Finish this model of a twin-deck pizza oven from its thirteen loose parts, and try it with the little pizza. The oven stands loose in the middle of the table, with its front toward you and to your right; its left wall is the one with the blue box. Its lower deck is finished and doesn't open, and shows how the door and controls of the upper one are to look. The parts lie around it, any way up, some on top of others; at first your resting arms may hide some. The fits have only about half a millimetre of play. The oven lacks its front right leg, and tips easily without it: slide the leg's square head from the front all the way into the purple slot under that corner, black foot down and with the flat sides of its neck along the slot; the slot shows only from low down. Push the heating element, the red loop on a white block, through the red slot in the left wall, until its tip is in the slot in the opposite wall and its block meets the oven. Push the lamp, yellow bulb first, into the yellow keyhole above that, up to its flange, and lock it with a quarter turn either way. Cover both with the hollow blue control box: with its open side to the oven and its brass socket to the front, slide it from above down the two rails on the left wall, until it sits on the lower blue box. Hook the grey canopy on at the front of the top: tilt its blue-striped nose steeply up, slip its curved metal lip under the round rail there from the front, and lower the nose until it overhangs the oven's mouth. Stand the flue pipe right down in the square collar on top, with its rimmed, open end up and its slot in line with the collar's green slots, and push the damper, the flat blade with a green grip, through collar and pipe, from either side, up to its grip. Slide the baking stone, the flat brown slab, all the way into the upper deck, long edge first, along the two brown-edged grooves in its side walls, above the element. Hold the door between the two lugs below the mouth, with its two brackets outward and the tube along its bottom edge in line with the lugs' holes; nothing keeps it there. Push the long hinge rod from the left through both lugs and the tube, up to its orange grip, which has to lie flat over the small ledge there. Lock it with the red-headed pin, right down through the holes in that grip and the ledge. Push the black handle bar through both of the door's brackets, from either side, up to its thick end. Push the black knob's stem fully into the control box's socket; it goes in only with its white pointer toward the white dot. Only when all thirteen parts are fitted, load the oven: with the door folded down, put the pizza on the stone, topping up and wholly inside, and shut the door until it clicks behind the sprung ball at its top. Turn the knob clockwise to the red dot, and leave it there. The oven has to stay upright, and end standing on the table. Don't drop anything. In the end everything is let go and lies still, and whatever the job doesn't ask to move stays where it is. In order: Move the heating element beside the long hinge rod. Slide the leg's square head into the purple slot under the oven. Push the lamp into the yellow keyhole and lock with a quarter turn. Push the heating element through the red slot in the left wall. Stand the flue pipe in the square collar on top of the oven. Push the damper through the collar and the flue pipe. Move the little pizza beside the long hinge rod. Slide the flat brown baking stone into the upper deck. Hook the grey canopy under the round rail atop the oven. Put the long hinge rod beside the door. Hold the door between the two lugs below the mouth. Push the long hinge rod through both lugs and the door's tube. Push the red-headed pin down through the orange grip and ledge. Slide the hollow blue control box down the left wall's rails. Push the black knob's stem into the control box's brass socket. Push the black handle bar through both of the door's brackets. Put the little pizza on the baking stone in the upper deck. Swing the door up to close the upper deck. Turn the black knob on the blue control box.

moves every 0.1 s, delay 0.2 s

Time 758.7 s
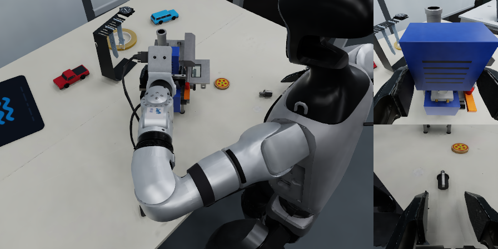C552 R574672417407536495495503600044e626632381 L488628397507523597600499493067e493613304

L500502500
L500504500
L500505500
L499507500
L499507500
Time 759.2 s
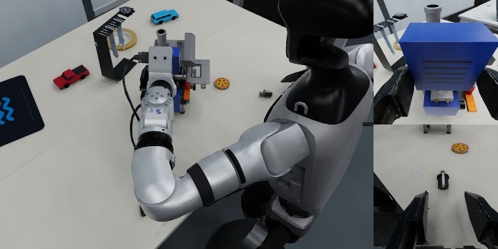C552 R574672417407536495495503600044e626632381 L488629398507524597600500493067e493614305

L499508500
L499508500
L499507500
L499507500
L499509500
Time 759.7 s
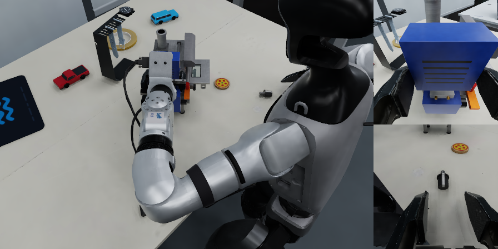C552 R574672417407536495495503600044e626632381 L488632398507523597600500493067e493616305

L499508500
L499508500
L499509500
L499508500
L500500500
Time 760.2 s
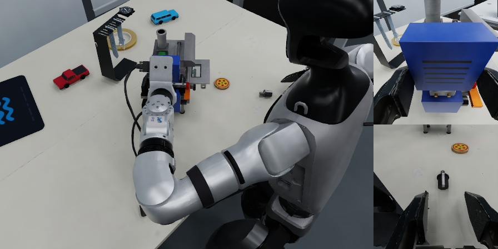C552 R574672417407536495495503600044e626632381 L488635398507523597600500493067e493617305

L500500500
hold
hold
hold
L500501500
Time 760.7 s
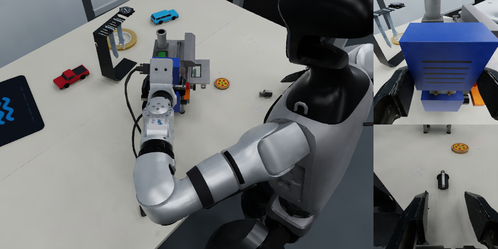C552 R574672417407536495495503600044e626632381 L488636398507524597600500493067e493618305

hold
L500503500
L500504499501500499490
L500507500
L500508500
L499510500
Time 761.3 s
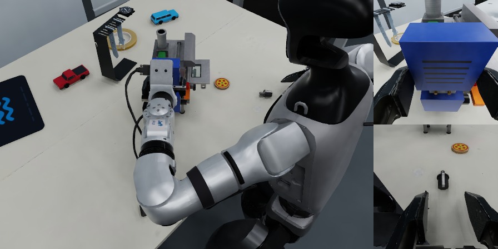C552 R574672417407536495495503600044e626632381 L488637398507522597600499493067e493619305

L500510500
L500508500
L500508500
L500508500
L500508500
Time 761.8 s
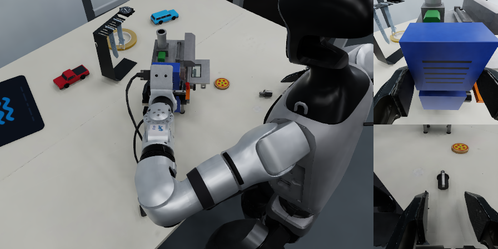C552 R574672417407536495495503600044e626632381 L488640398507523597600499493067e493621305

L500508500
L500508500
L500500500
L500500500500500500490
hold
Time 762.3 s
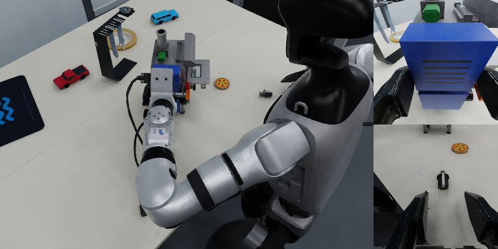C552 R574672417407536495495503600044e626632381 L488642398507521597600499493067e494622305

hold
hold
L500500500
L500501500
L500503500
L500504500
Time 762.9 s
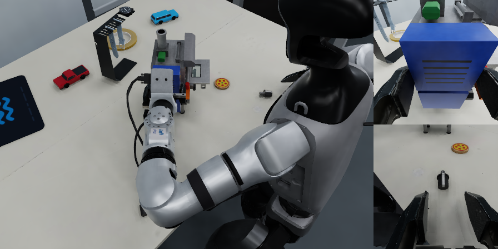C552 R574672417407536495495503600044e626632381 L488642398507522597600499493067e494622306

L500505500
L500506500
L501506500
L500500500500500500490
hold
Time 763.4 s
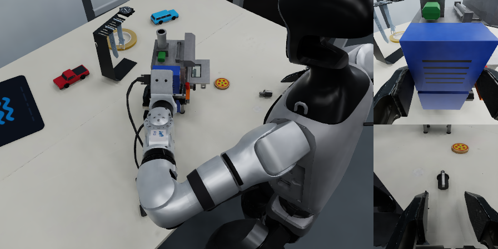C552 R574672417407536495495503600044e626632381 L488642398507520598600499493067e494623305

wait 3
L500500499
L500501499
L500503499
L500505499
L500507499
L500507499
L500508499
L500508499
L500509499
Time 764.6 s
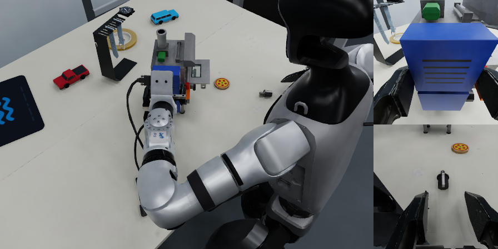C552 R574672417407536495495503600044e626632381 L488642398507518598600499493067e494623305

L500509499
L500510499497500500490
L500510499497500500490
L500500500500500500490
hold
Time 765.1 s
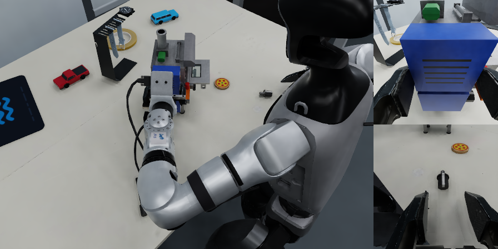C552 R574672417407536495495503600044e626632381 L488642398507518598600500492067e494623305

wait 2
L500500499
L500501498
L501502499
L500500500
hold
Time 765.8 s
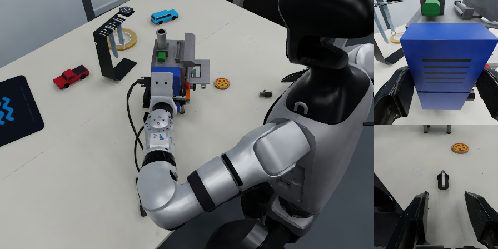C552 R574672417407536495495503600044e626632381 L488643397507518598600499493067e494624305

hold
hold
L500500500500500500514
L500500500500500500511
L500500500500500500509
hold
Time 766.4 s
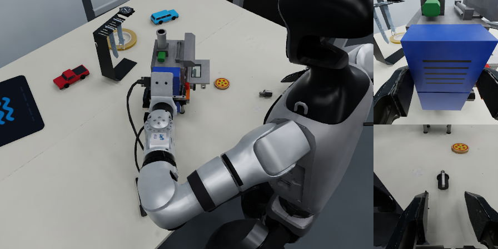C552 R574672417407536495495503600044e626632381 L488643397506518598600500494076e494624305

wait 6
R494505500
R487509499
R483514499500500500500
R483515498
R485514498
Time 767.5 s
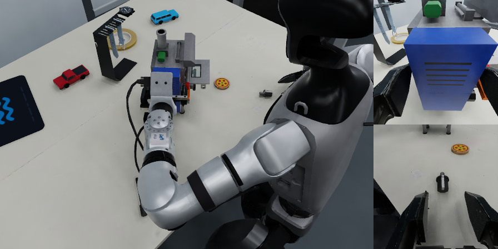C552 R571674417406535495496502600044e624634381 L488643397506518598600500493077e494624305

R488513498
R491510498
R493508499
R495506499500500500491
R497504499500500500491
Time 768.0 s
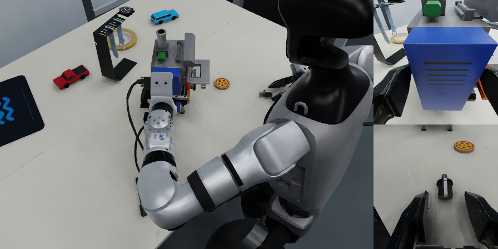C552 R566678417406535495496503600044e622637382 L488643397507518598600500493077e494624305

R499502499500500500489
R499501499500500500493
hold
hold
hold
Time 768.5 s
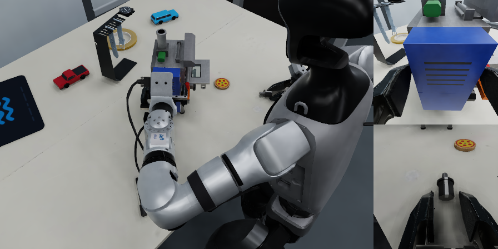C552 R565679417406534496497503600030e621638382 L488643397507518598600500493077e494624305

hold
R499500500500500500470
R499500500500500500470
R499500500500500500483
R499499500500499500483
R500499500500499500483
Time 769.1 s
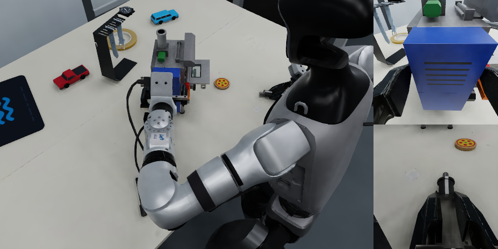C552 R565680417406535496496503600018e622637382 L488643397507518598600500493077e494624305

R500497500
R500494501
R500485501
R500478502
R499482502
R498489502
R500495503
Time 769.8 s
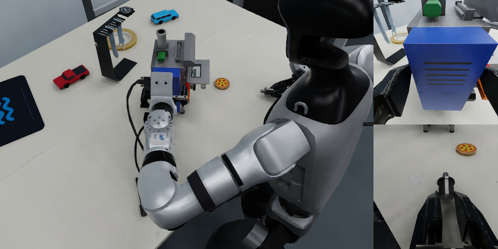C552 R565675416407535494495503600018e624635382 L488643397507518598600500493077e494624305

R501498503
R501498503
R501498502
R501499502
hold
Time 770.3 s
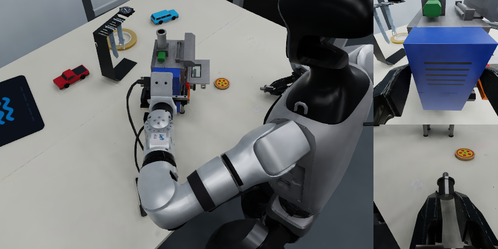C552 R565674416406535494495503600018e624634382 L488643397507518598600500493077e494624305

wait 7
R492490493501500504490 L500500498
R484480485501500509490 L500500497
R474472482500499514490 L500499496
R469471483499498516490 L501498495
R475479487499498512490 L501498496
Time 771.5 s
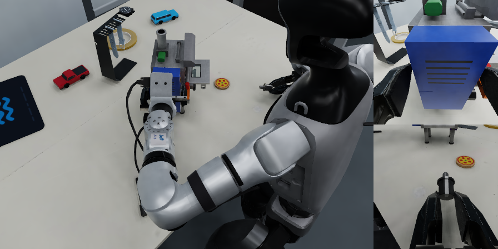C552 R561668413404527495496501600018e625634380 L488643397506518598600500494077e494623305

R474479487498498512490 L501498496
R471477486497497513490 L500497496
R469475485496497514490 L500497495
R469474484495496513490 L500496494
R469474483494495512490 L500496493
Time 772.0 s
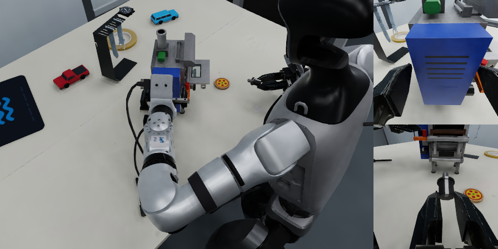C552 R549658409401508492492502600018e623637379 L488643395506519598600501493077e495622303

R468474482493495512490 L500496493
R468475481492494510490 L500495491
R468475479492494508490 L500495489
R469476478492493506490 L500495489
R469478475492493502490 L497498487501499497500
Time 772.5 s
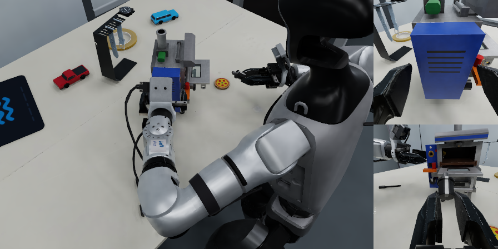C552 R535647403401491486485510598018e618641382 L488642391506519598600501494077e496620301

R469480473492492498490 L493501485500497496500
R469481472493492495490 L490502483500495495500
R471487473495494490490 L489506477499493494500
R474493474498495485490 L488511470499492494500
R482498479499496486490 L491509475500494495500
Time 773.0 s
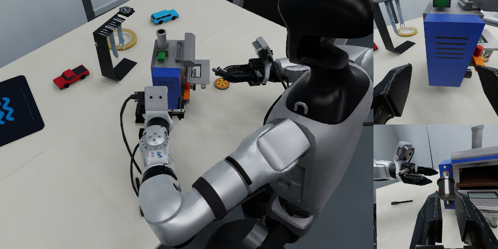C552 R522638395402493479478519596018e612643391 L485644384502521598600495499077e498617296

R488502484501499487490 L492510475500494496492
R490504489502501487490 L490514469498493496492
R491504491504501487490 L489517466497492496495
R493505493505502487490 L490515465497492497490
R494507496506503486490 L491516463496492498491
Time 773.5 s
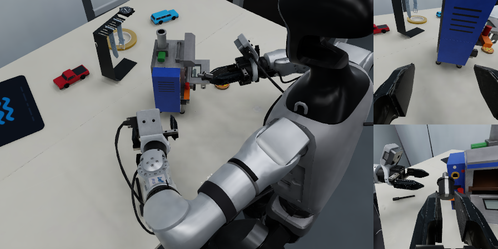C552 R515638390403513480483520597018e603642402 L481650371494523597599489509070e501613291

R495507497506503487490e479490521 L492516463495493499495
R496508499506503487490e479489519 L493516463495494499491
R496508501506504488490 L494517461494494500491
R496508503506505489490 L495517460494494500495
R496508506507506489490 L496516459493495501490
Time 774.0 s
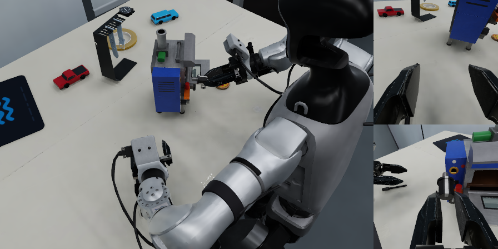C552 R513640390406532488491512599018e594638410 L478657356486529594597488519053e503609288

R495507508507506490490 L496516457492496501491
R494506508507505491490 L497516458491496501495
R493505505504503494490 L498516456491497502493
R492503502502501497490 L499516456490498502494
R492501501 L499515457490498502500
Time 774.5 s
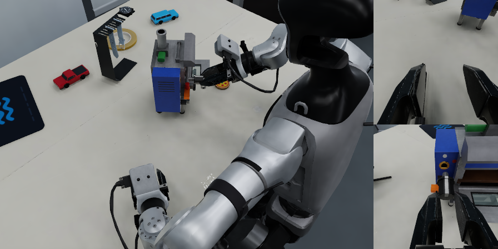C552 R511642393411546499501503600018e586635414 L478663340481537591597491524041e505608287

R493498500 L500511469492498501500
R494497501 L500510472493499500500
R495497501 L501509473492500500500
R496497500 L500510472492500500500
R496496500 L502509475492500500500
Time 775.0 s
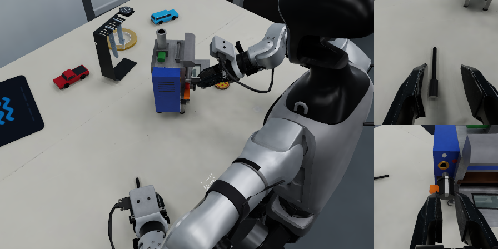C552 R509643393412548499501503600018e583635415 L477666329479543588597496525038e506608286

R495496500 L500508478493499500500
R495496501 L502508480494499499500
R497498501 L501507480494499500500
R498499501 L502507480494499500500
R498498501 L502507481494499499500
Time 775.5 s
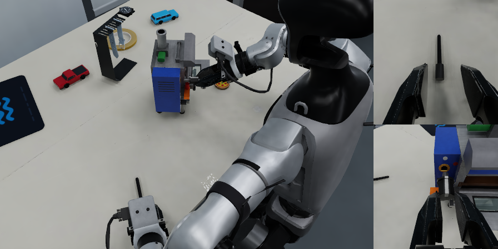C552 R508643393412547499501503600018e582635415 L477667324480547586597498524038e507609285

R498499500 L502507482494499499500
L502506485495499499500
L503505487496499499500
L503505489496499499500
L502505489496499499500
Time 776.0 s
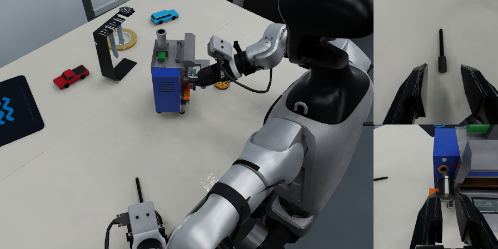C552 R508643394412547500501502600018e582635415 L477668322480548585597500523038e507609285

L503506489495499498500
L503506488495499498500
L502504491497499499500
L500502494
L500500497
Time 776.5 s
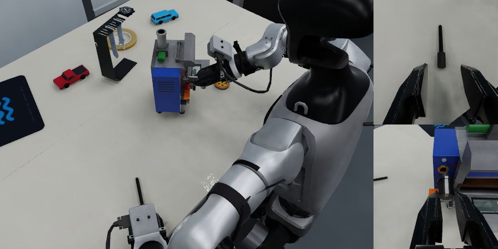C552 R508643394411547500501502600018e582635415 L477669320480551584597499524038e507609285

hold
hold
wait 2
R500500499499501500490
R499500497
R499500497
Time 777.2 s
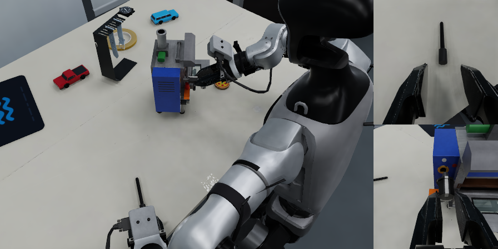C552 R508643393411547500501502600018e581635414 L477669319479551583597500524038e507609285

R499500498
hold
hold
R498500499
R497500499
R497500500
